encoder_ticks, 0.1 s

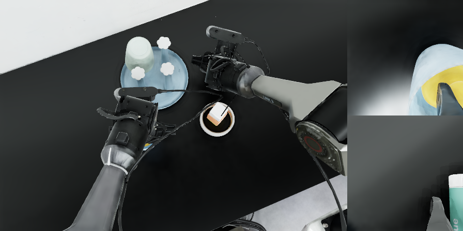R joints 17 135 -85 -46 34 93, 486 -243 19, 38 -31 -87, -64 -77 -1, 38. L joints -37 134 -104 2 62 -18, 376 16 66, 4 0 -100, -37 -93 -2, 18. Camera 226 8 765, 23 -10 -97, -41 -91 0
2247,3584,1085,1519,2439,3106,38,1631,3576,869,2075,2750,1842,18

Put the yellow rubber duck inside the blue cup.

2247,3583,1076,1508,2448,3113,38,1639,3593,854,2058,2759,1858,14
